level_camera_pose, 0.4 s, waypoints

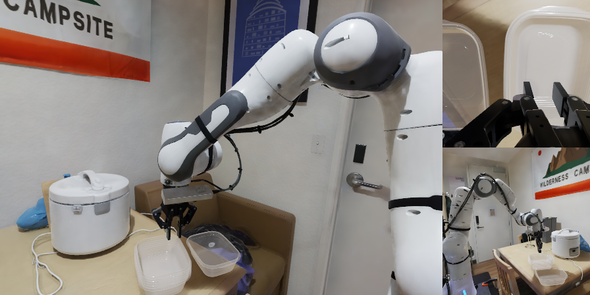R -120 390 658, -1 100 2, -89 0 -46, 28. Camera 548, 1 17 99, 100 -7 0
R470598415499600502411500454028

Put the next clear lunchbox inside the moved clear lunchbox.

R451599404500600500410500456029
